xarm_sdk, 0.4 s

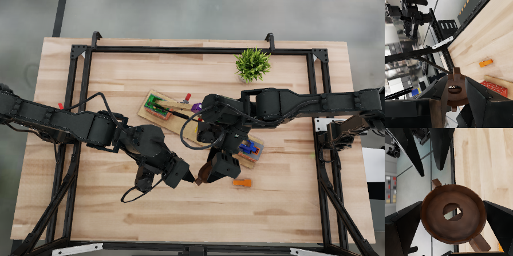R -126 -35 255, -68 42 -60, 66 -2 -75, 74. L -145 22 273, -43 -74 -52, 35 39 -85, 21. Camera -170 12 913, 23 1 -97, 2 -100 0
right.set_servo_cartesian([-126.2, -34.6, 254.9, -128.7, -15.0, 70.0])
right.set_gripper_position(783)
left.set_servo_cartesian([-145.2, 22.3, 273.0, -121.2, 5.6, 146.7])
left.set_gripper_position(220)

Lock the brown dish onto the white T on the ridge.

right.set_servo_cartesian([-112.9, -44.7, 278.0, -129.3, -19.9, 71.2])
right.set_gripper_position(348)
left.set_servo_cartesian([-129.6, 57.6, 279.7, -122.6, -1.7, 152.2])
left.set_gripper_position(225)
